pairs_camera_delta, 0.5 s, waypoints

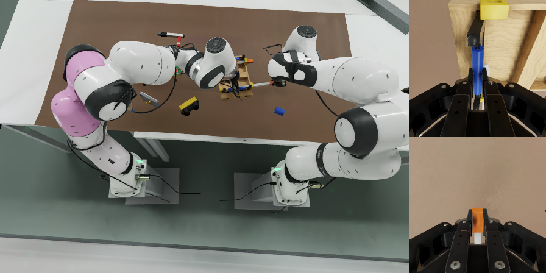R 342 -267 1121, -3 28 96, 16 95 -27, 16. L 154 -232 1088, 33 24 91, -14 -95 30, 13. Camera 1042, 1 -30 -95

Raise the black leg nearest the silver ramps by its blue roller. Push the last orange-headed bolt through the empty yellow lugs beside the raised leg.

R: position x=-20 y=+4 z=-1 rotation rx=-0.1 ry=+0.6 rz=+0.4 grip=-16 | L: position x=+0 y=+0 z=+0 grip=-13
